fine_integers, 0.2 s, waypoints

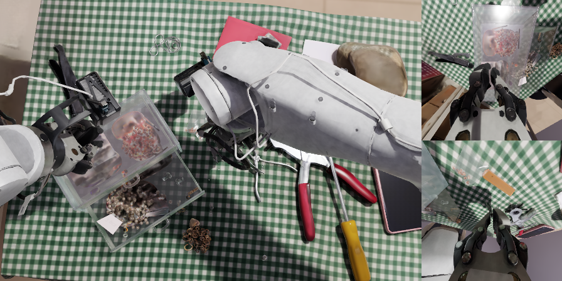R 372 -53 52, -12 -7 -99, 60 -80 -2, 5. L 342 186 104, 28 -32 -90, -76 -65 -1, 0. Camera 215 -13 941, 17 1 -99, 7 -100 0
37156,-5304,5161,29480,9846,-2076,477,34236,18551,10411,26311,-12192,5995,0

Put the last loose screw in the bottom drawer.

36155,-4267,5550,28627,12286,-2081,0,33953,18642,10116,26343,-12220,5821,0
